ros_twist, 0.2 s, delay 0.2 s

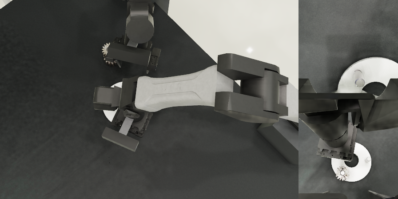R 225 -111 107, 55 35 -76, 56 -83 2, 74. L 288 -26 15, 15 8 -99, 40 -92 -1, 42. Camera 362 95 846, -13 -14 -98, -73 68 0

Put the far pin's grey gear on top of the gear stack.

right_twist: {linear: {x: 0.020, y: 0.018, z: -0.090}, angular: {x: -0.01, y: 0.00, z: -0.01}}
right_gripper: {position: 0.074}
left_twist: {linear: {x: 0.000, y: 0.000, z: 0.000}, angular: {x: 0.00, y: 0.00, z: 0.00}}
left_gripper: {position: 0.031}
